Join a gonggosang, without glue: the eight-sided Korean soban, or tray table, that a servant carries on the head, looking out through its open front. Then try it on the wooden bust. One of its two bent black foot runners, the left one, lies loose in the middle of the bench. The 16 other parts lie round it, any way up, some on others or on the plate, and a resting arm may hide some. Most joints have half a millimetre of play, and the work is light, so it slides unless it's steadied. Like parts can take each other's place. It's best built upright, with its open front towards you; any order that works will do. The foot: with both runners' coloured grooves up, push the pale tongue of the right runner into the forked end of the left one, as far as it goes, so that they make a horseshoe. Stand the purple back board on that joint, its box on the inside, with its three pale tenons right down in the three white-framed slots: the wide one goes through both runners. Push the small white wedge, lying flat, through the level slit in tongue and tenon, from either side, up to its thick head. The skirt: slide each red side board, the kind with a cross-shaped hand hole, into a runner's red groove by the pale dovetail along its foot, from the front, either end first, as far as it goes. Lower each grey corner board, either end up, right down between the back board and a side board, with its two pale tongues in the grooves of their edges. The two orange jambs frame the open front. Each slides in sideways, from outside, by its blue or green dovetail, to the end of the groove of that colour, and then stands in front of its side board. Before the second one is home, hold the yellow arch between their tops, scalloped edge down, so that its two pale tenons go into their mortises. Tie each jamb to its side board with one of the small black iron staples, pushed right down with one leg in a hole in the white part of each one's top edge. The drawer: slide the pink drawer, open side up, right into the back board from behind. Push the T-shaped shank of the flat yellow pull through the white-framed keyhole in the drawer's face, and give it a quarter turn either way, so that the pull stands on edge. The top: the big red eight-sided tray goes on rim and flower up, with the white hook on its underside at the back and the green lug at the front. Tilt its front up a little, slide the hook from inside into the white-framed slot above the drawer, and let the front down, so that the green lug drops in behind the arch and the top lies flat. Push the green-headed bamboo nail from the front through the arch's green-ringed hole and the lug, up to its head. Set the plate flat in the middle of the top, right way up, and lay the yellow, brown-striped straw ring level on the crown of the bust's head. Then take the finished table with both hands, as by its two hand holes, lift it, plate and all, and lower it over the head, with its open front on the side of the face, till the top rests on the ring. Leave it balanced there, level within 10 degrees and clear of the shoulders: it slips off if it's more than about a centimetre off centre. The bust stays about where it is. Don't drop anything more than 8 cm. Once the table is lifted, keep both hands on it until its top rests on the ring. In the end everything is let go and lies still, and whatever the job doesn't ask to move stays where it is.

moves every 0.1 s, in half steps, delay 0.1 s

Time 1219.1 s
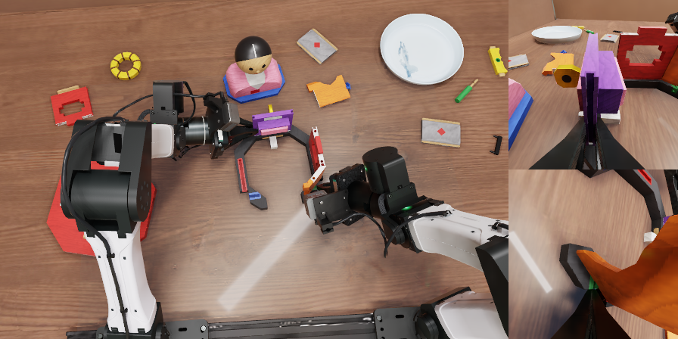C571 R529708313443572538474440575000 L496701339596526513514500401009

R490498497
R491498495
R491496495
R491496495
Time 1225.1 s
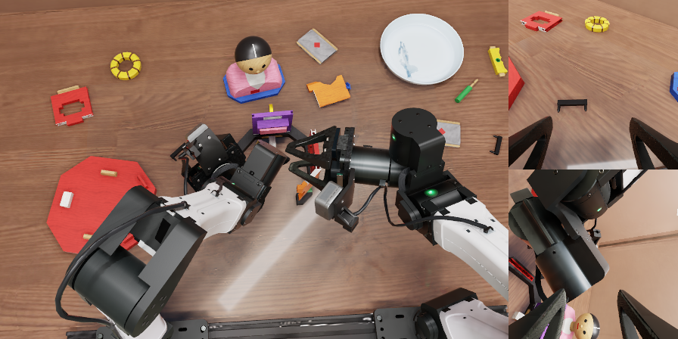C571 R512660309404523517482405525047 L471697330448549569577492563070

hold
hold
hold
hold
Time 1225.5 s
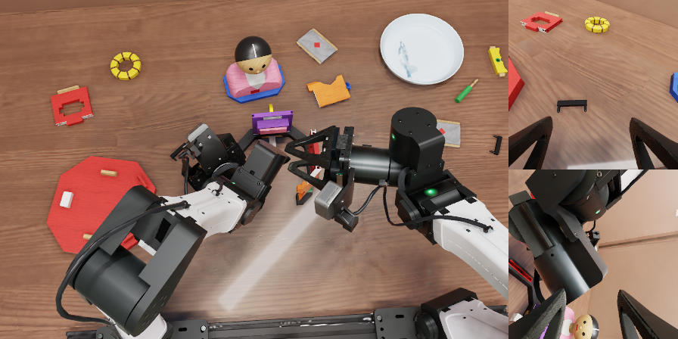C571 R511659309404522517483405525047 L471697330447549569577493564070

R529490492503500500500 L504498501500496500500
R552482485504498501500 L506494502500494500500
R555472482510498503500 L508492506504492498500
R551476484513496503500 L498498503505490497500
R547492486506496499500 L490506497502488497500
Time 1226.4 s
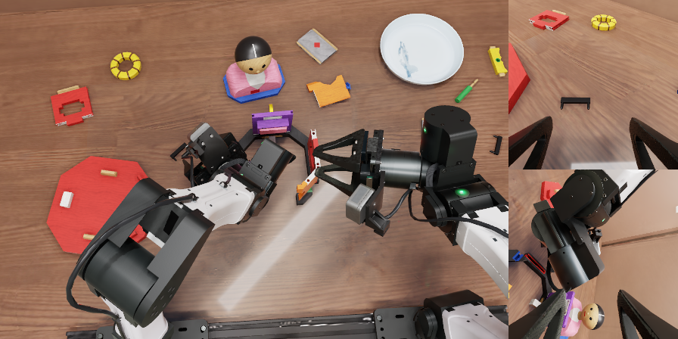C571 R522658307404523516482406529047 L471698330443550565573495568070

R507490498510500500500 L481520485496498502500
R507490498508500499500 L481520482493498502500
R506494499506500499500 L479524478492498504500
R503496500 L477528477492500504500
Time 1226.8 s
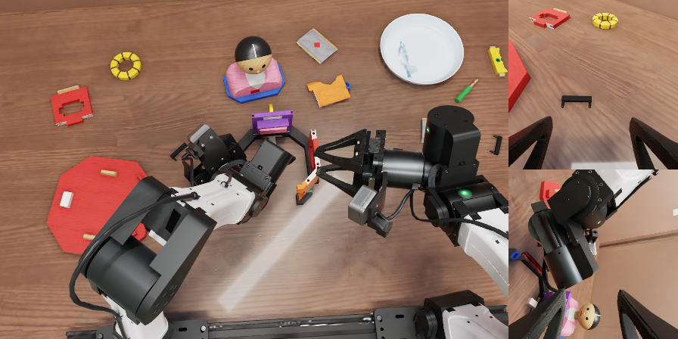C571 R522657307404522516482405526047 L471699330443550565573496568070

L476530473489500504500
L479526478490498503500
L482520484493498502500
L484518485493498502500
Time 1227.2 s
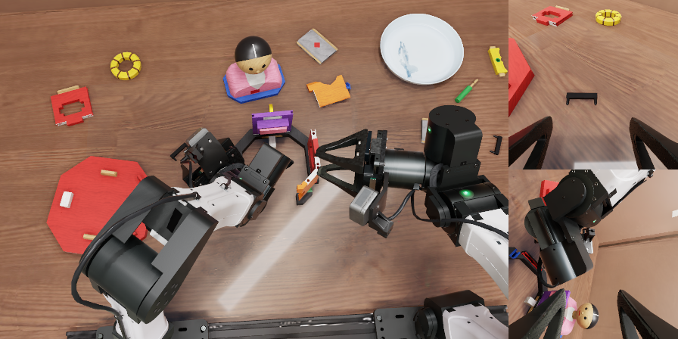C571 R523657306404522516482405525047 L470701328442551564573497568070

L483516486494500501500
L483514486
L484516485494498501500
L489510491
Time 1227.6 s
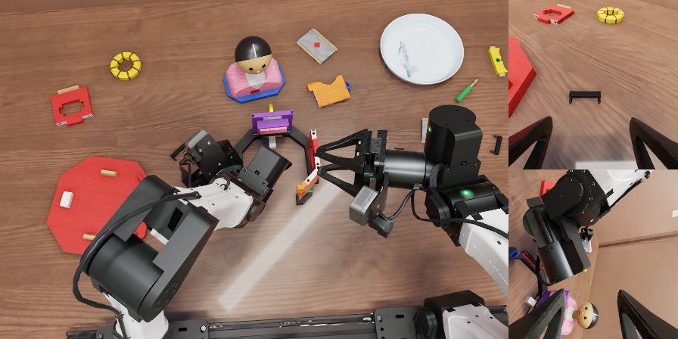C571 R523657307404522516482405525047 L469702327442551563573499569070

L494506495
L494506495
L498502496
hold
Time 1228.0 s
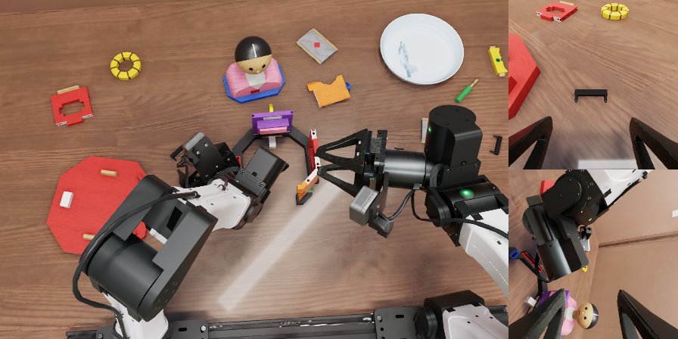C571 R523657307404522516482405525047 L467703327441552562572500569070

hold
hold
L486506514502498501514
L474510526502498501514
L473514524500498503507
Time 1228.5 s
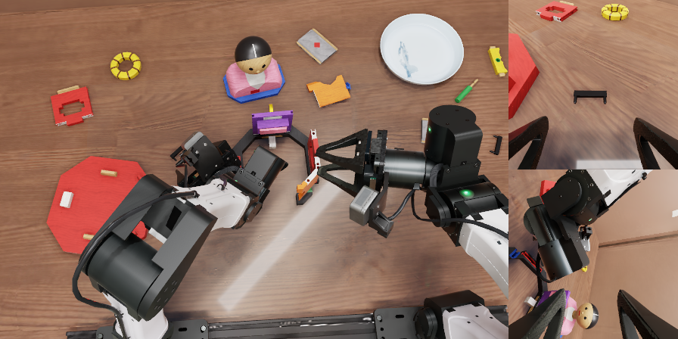C571 R523657307404522516482405525047 L467703328441551562572497570080

L475520516495500506500
L480522515493502505500
L482518513493504505500
L484516510493504505500
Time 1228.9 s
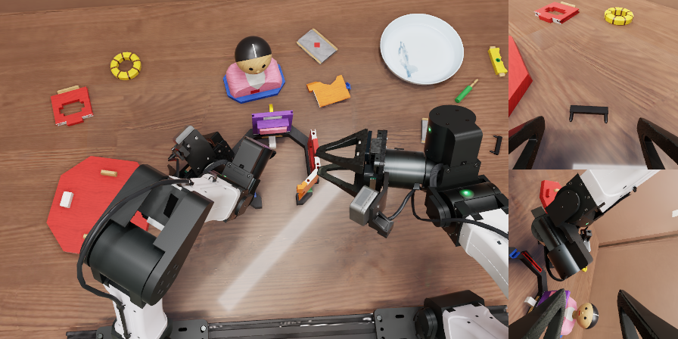C571 R523657307404522516482405525047 L463705331440550562570496571083

L488516508493504505500
L488516508495504503500
L489514507
L489514507
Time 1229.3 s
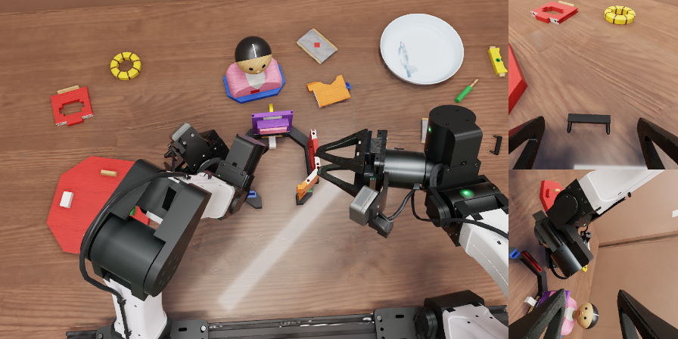C571 R523657307404522516482405525047 L460707334440551562571497571083

L491514508
L492512507
L496510502
L497508500
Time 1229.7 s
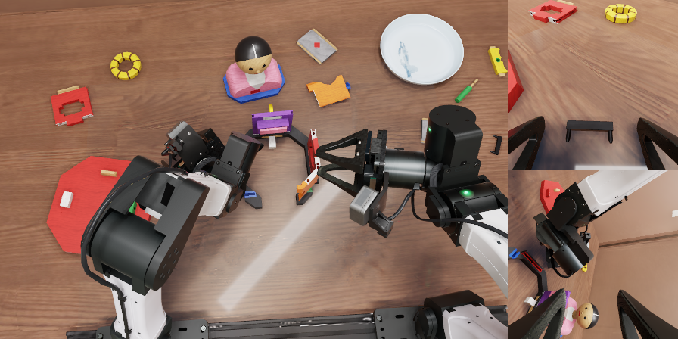C571 R523657307404522516482405525047 L459708335440551562571498570083

L500506500
L500506500
L499506502
L499504502
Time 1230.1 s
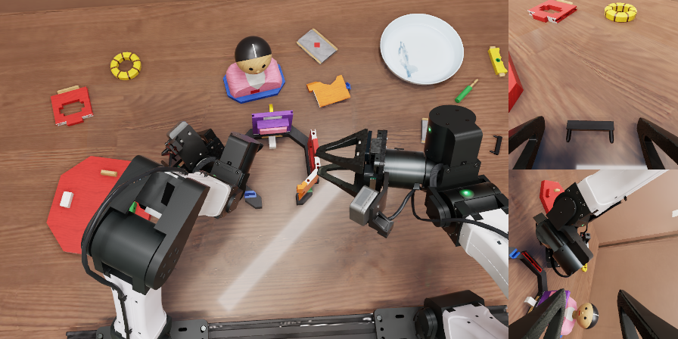C571 R523657307404522516482405525047 L459708335440551562571499570083

hold
hold
hold
L500500500500498500460
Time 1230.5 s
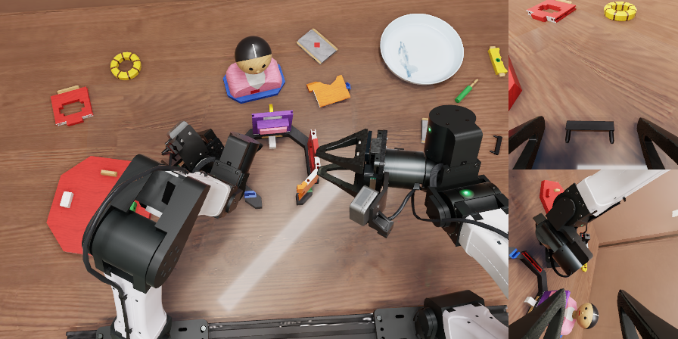C571 R523657307404522516482405525047 L459709335440551562572499570083

L500500500500498500460
L500500500500498500460
L500500500500500500460
L500500500500500500460
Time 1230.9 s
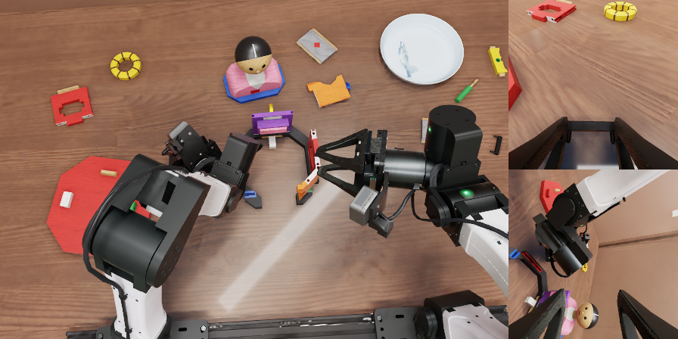C571 R523657307404522516482405525047 L459709335440551562572499570042

L500500500500500500460
L500500500500500500460
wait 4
L506474512504500498490
L513446526509500495490
L513442528512500494490
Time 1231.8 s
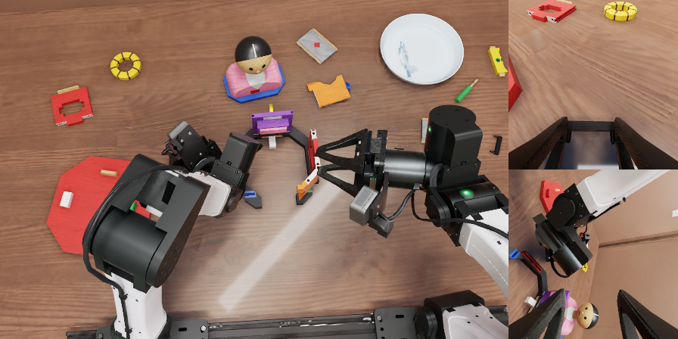C571 R523657307404522516482405525047 L459709335440551561572501570042

L514428527516500492490
L514418524516500492490
R484524495500494503500 L508428512513508493490
R465548490500488503500 L505444504513518493490
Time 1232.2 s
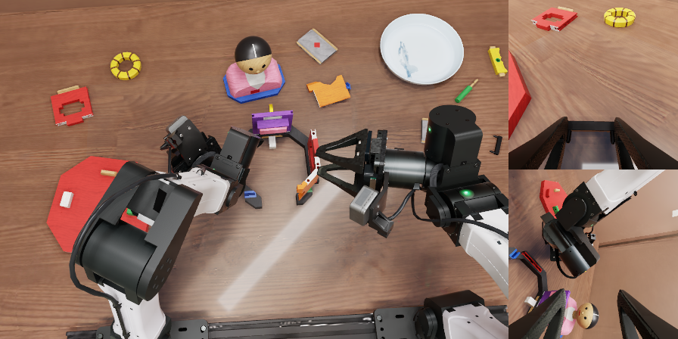C571 R523656307404522516483404523047 L459703335440552561572502570042

R468564485492488501500 L501464496507520498490
R454582481488488498500 L503476487498528503490
R439570487499488502500 L513470493499534502490
R436570490497490500500 L515462497502536501490
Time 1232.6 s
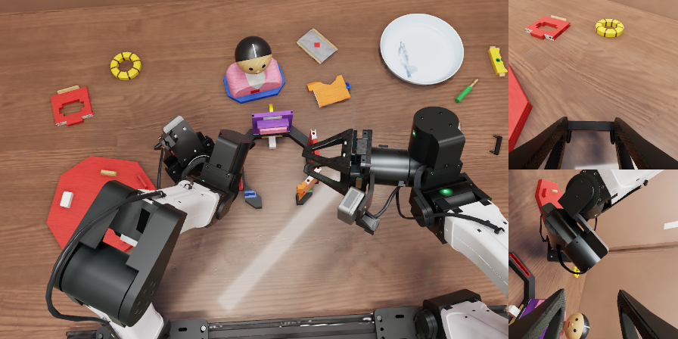C571 R516659308402516511485402513047 L459699334447551568578497562042

R434566493496490502500 L518462499502538501490
R427550498502490504500 L519464495500540503490
R426542500502490504500 L521466493500540503490
R430536501503490505500 L526458493500546503490
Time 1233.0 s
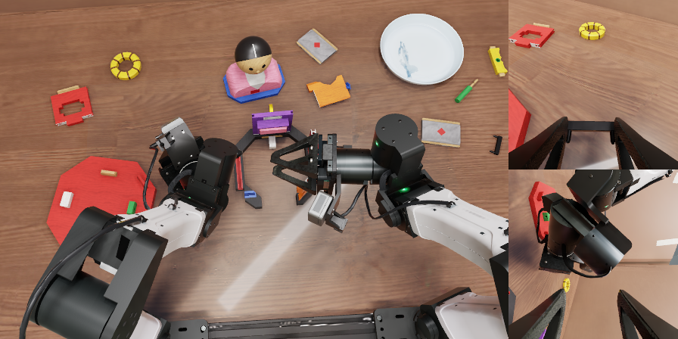C571 R504664307401511503489401504047 L460695332460551576587497548042

R433526503507490508500 L529456490502550501490
R453518504502494504500 L534454486502556501490
R472508506 L538458481499560502490
R486500504 L542458480500562503490
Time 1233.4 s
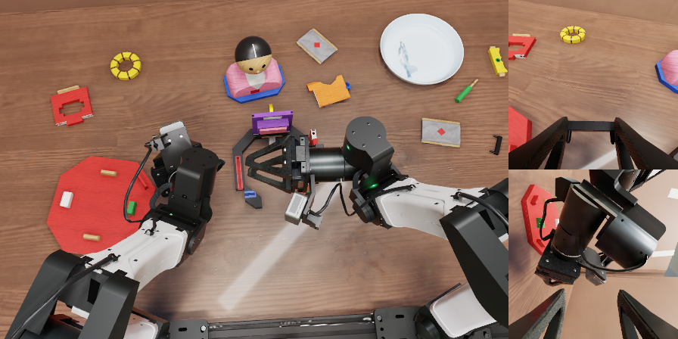C571 R495667308400507498493400499047 L462691329474552582595498532042

R490506503 L546458478502562501490
R492512497 L549456477503564500490
R492512497 L550456476503564500490
R492512497 L554436484508566499490
